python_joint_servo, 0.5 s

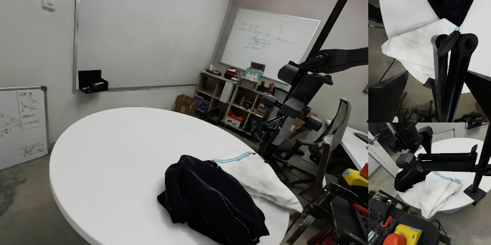R joints -28 126 104 -62 0 -116, 399 -216 233, 11 -5 -99, 99 -5 11, 86. Camera 392 473 403, 44 -81 -38, -78 -56 28
arm.servo_j([-0.497, 2.193, 1.824, -1.080, -0.006, -2.019])
arm.gripper.move(0.086)

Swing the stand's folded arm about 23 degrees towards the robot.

arm.servo_j([-0.479, 2.251, 1.968, -1.170, -0.006, -1.979])
arm.gripper.move(0.072)
